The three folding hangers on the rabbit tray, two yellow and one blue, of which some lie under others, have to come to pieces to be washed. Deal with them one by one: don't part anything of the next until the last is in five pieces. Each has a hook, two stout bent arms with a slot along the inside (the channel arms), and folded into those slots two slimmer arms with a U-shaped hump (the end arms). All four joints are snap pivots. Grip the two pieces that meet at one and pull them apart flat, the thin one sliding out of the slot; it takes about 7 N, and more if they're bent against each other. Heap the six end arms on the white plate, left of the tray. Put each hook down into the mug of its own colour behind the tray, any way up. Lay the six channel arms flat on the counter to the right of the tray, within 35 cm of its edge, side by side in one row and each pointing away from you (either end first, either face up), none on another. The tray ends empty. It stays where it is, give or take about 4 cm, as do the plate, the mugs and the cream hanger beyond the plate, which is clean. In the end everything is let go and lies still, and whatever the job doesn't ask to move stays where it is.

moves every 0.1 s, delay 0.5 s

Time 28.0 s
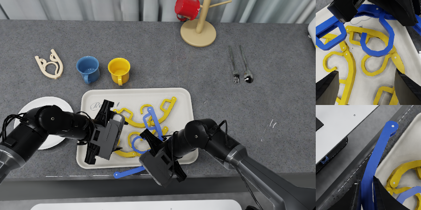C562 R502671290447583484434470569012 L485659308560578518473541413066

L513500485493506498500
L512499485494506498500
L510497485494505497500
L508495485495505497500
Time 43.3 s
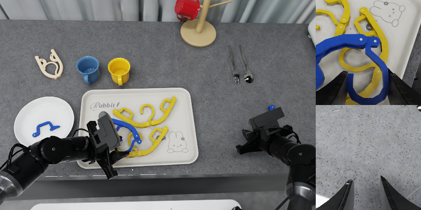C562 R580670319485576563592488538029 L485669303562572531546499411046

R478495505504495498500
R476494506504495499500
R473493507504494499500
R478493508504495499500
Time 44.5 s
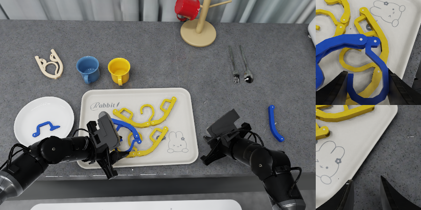C562 R548667313466577555578491561029 L485669303562572531546499411046

R470487515507496502500
R467486515507497503500
R462486515507496504500
R467486515508497503500
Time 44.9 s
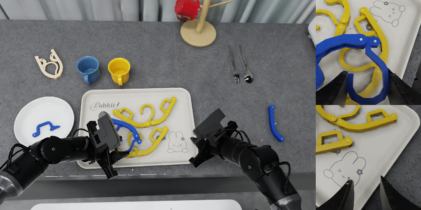C562 R538666312460576551574493567029 L485669303562572531546499411046

R465485515508497504500
R459483514508497506500
R465484515509497505500
R461482514509497506500
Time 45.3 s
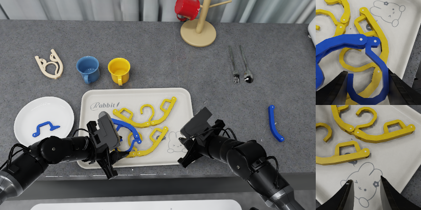C562 R528665311456577547570496571029 L485669303562572531546499411046

R457481513509497507500
R461481513509497507500
R462483514509498507500
R464485514508498507500
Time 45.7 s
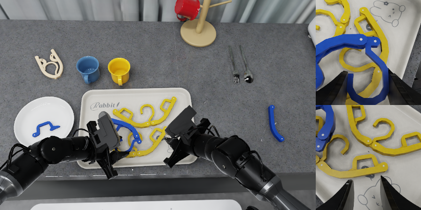C562 R518664310453576544567499574029 L485669303562572531546499411046

R464485514508498507500
R472484513509497506500
R476485513509497505500
R477487514509497505500
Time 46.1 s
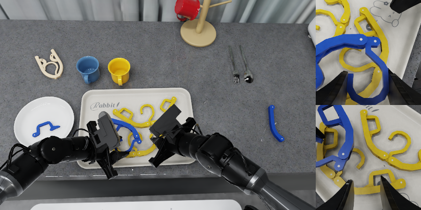C562 R508663310450576542566502575029 L485669303562572531546499411046

R477488515509498505500
R479487514509498505500
R480486514510497505500
R481486514510497505500
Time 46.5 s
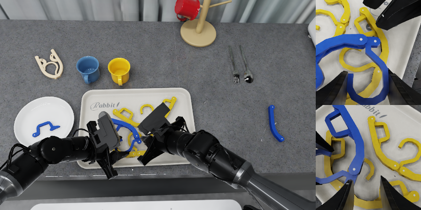C562 R502664311449576541566504575029 L485669303562572531546499411046

R481487514510497505500
R481487514509497505500
R483485513510497505500
R485483512510497505500
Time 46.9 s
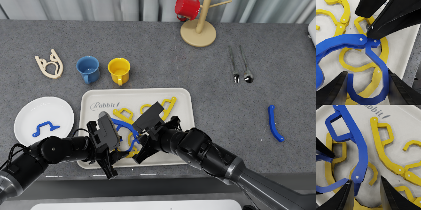C562 R499666312450577540567505574029 L485669303562572531546499411046

R486483510510497505500
R487483510510497505500
R487483510510497505500
R487483510510497505500
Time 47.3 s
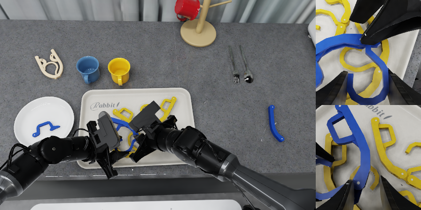C562 R497667313451578539567504574029 L485669304561573531546499411046

R489485509508498505500
R492488506506498504500
R495492504504499503500
R497495502
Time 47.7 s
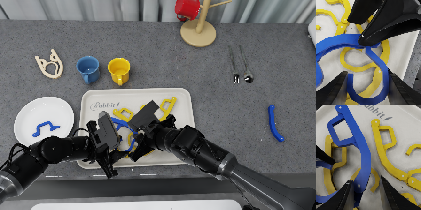C562 R496667314451577540566504575029 L485669304561573531546499411046

R498497501
hold
hold
hold
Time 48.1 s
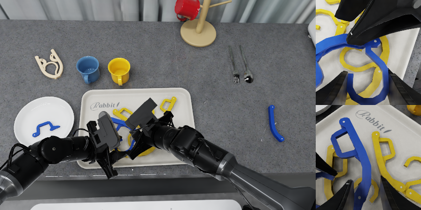C562 R494664316447573544565501576029 L485669304561573531546499411046

R497505503499501499500
R494510506498501498500
R492513507498502498500
R492513507498502497500
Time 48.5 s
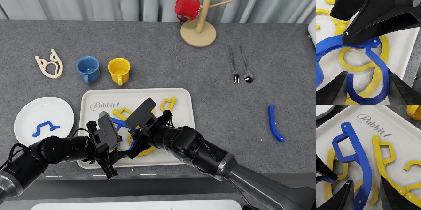C562 R493664316447572544564501576029 L485669304561573531546499411046

R493511506498502498500
R494510506498502498500
R497507503
R500503501
hold
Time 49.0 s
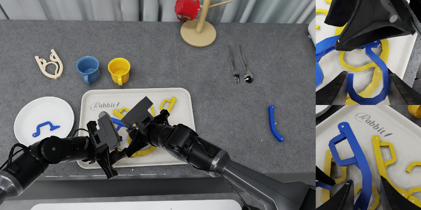C562 R491666318448573544566501575029 L485669304561573531546499411046

hold
R501500500500500499471
R502500500500500499471
R502500499500500499486
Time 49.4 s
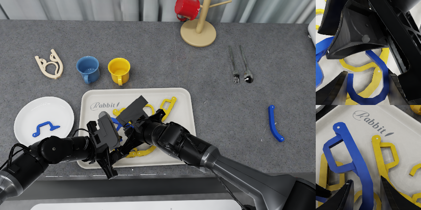C562 R489669319450575544567501574029 L485669304561573531546499411046

R501501499500500499488
R501501499500500499488
R501500499500500500488
R505502502500500498490 L499502497499500500490
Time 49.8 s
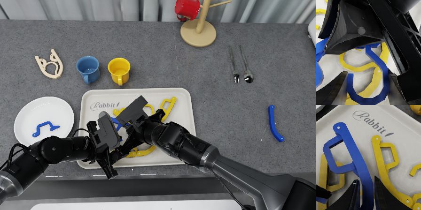C562 R489669319450575544567501574014 L485669304562573531546499411046

R509504504500500497490 L498505494498501501490
R512504505501500496490 L497507492497502501490
R514505507501500495490 L496509490496502502490
R514505507500501495490 L496508490497502502490
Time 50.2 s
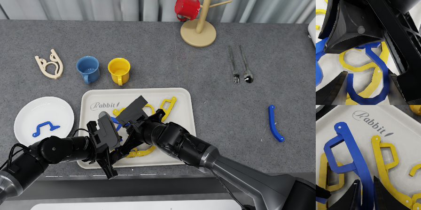C562 R489669319451575544567500574013 L485669304562573531546499411046

R516506508500501494490 L496509489496502502490
R519507509501502494490 L495511488496503503490
R520508510501502493490 L495512487495503503490
R522508512501502493490 L494514485495504503490
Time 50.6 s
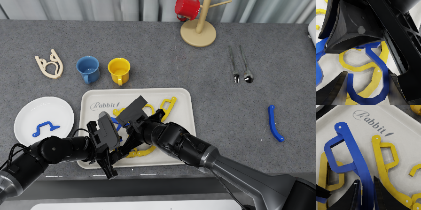C562 R489669319451575544567500575013 L485669303562573531546499411046

R525509513501502492490 L494516483495504503490
R526510513501502492490 L493516483495504503490
R525509514501502492490 L493516483495504503490
R525509514501502493490 L494516484495504503490
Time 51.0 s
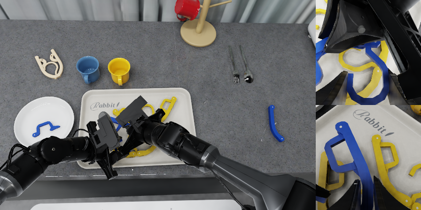C562 R489669319451575544566500575013 L485669303562573531546498411046

R525509514501502493490 L494515484494504504490
R524508513501502492490 L494515485495504504490
R523508512501502493490 L494515485495504504490
R520507510501502494490 L494514486495504504490
R505502502 L497506497
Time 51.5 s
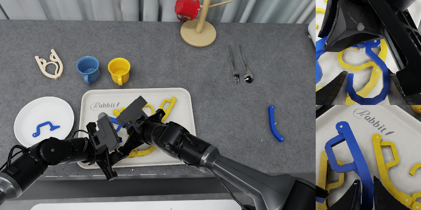C562 R489669319451576543566500575013 L485669303562572531546498411046

R497498497 L499500503
R496497497 L500499504
R496498498 L501499503
R496499498 L501499503
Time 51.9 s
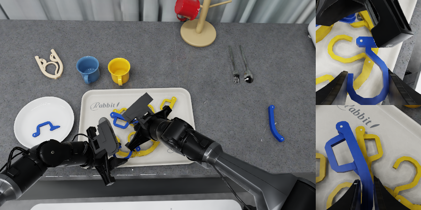C562 R496672323458579545568494573013 L484672298561575524542495409046

R496499498 L500499503
R497499499 L500499503
R498499499 L501499502
L501499502
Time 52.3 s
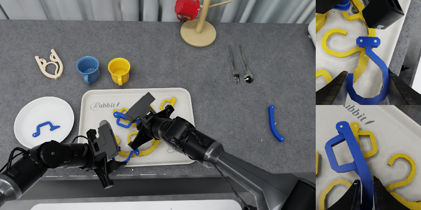C562 R497672324459579545568493573013 L483673297561576523541495409046

hold
hold
hold
hold
R504498500499495500490 L497495503504503502490
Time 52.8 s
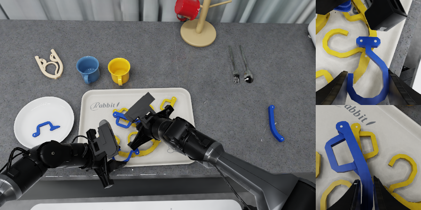C562 R497672323458579545568494573013 L483673298561576523542495409046

R508495501499490501490 L494489507508506504490
R511496501499484501490 L491481509513509507490
R514499502499480502490 L488475509517512510490
R511501496498478502490 L485471509519513512490
R508502490497477502490 L482470511519512513490
R505501483496479503490 L481472514519511514490
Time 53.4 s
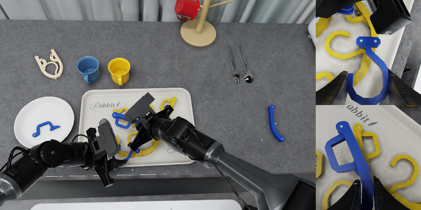C562 R497671323456579544565495575013 L483672299560576524541496409046

R504500479495480503490 L480474517519510515490
R504500481495483503490 L481478521519510516490
R504500484494486503490 L481480524519510516490
R503501487494488503490 L482486527518510517490
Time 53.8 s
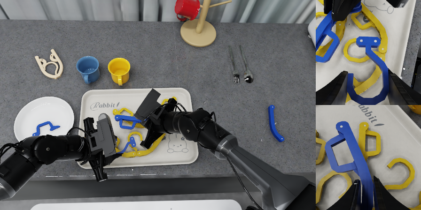C562 R500670324446577533548496588013 L480664302556577530530515406046

R502501488494490503490 L483491530517510518490
R499501489494493503490 L484497532516510519490
R497501490493496503490 L485499533515510519490
R496501491492497503490 L486501533515511520490
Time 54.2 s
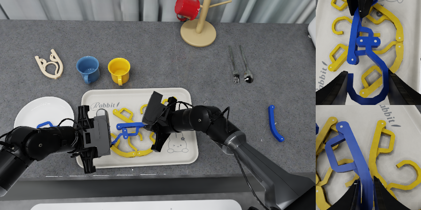C562 R502669321439576521529496596013 L475656308548579538514536408046

R496501491492498503490 L486502532515511520490
R496502492493498503490 L485502530515511521490
R497502493494499502490 L486501530515511521490
R498501495496499501490 L485497529515511521490
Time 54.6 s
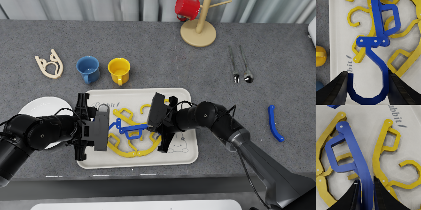C562 R504669320437576517521496598013 L470654316538581545495551414046

R499501497 L486495527516511522490
L486491525516511522490
L486488525517511522490
L486484525517511522490
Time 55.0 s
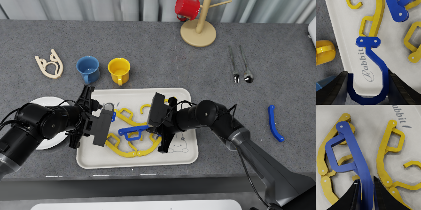C562 R503669318436575513520500598013 L466657324526583549474555421046

L486481524517511523490
L485478525517511523490
L485476525517511524490
L484475525517511525490
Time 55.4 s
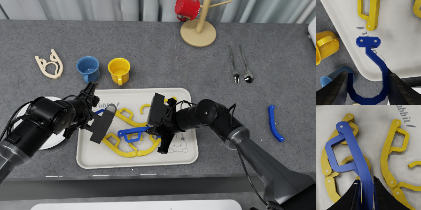C562 R503669317435575511519503598013 L461659330513583554454554429046

L484474526516511526490
L484474527515510526490
L484473528514510527490
L484475527512509527490
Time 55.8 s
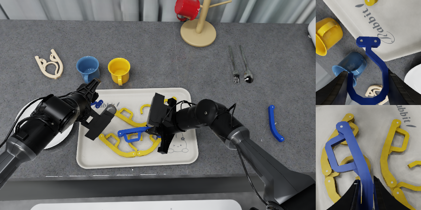C562 R503669317435575511519503598013 L457657336501578562436549440046

L485477524511509525490
L486478520509508521490
L487478517509506519490
L488478515508505517490
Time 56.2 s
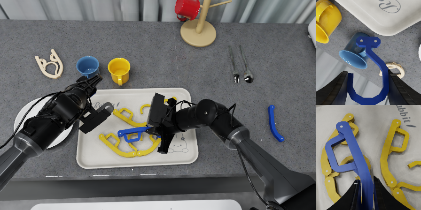C562 R503669317435575511519503598013 L453654343490571570421537451046

L488478513508505516490
L488479511507504515490
L487478511508504515490
L487477511508504515490
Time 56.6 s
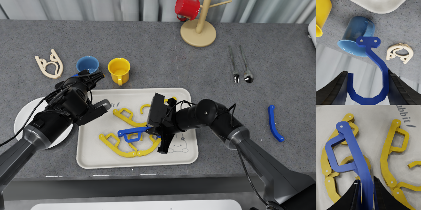C562 R503669317435575511519503598013 L450652349482565574412523459046

L487476511508504514490
L488477508507503512490
L490478506507502510490
L491479505507502508490
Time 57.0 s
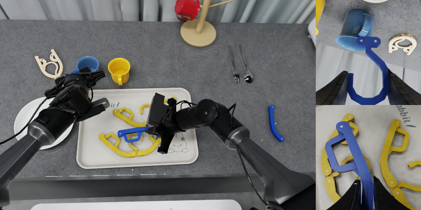C562 R503669317435575511519503598013 L449652352479562575409515462046

L491479504507502508490
L491479503506502508490
L491479503506502508490
L492481503506502507490
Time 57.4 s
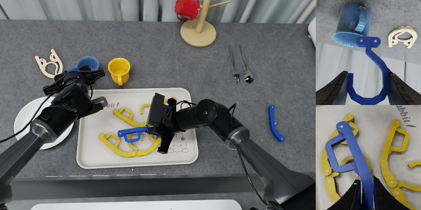C562 R503669317435575511519503598013 L448652354476560577407510464046

L494483502505501505490
L495489501503501503490
L497494500
L499498500
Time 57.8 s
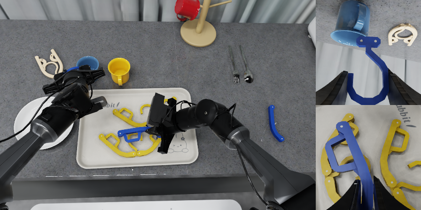C562 R503669317435575511519503598013 L447651355476559577407508465046

hold
hold
hold
L503501510500499500490
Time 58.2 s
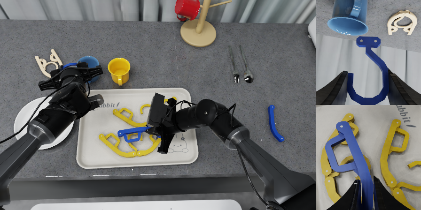C562 R503669317435575511519503598013 L446647355474554580406505466046

L506502519
L509505529501498500490
L510508534
L511511536501498500490
L510511535
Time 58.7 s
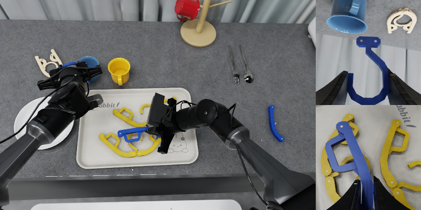C562 R503669317435575511519503598013 L445646356474554580406505466046

L507520526499498501490
L505525518497499502490
L502520509497499501490
L501517504497499501490
